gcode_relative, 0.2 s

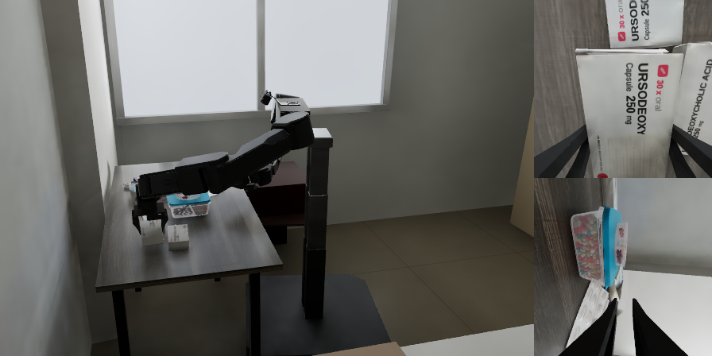R 378 -59 103, 97 24 -8, 7 6 100, 16. L 632 308 65, 3 -16 -99, -97 -24 1, 73. Base. Camera 288 1880 829, -4 -94 -34, -100 4 0

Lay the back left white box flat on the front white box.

T1 G91 G1 X0.0 Y0.0 Z0.0 A0.0 B0.0 C0.0 S16.7
T2 G91 G1 X-14.6 Y-3.5 Z17.2 A0.4 B-1.7 C-1.0 S70.2
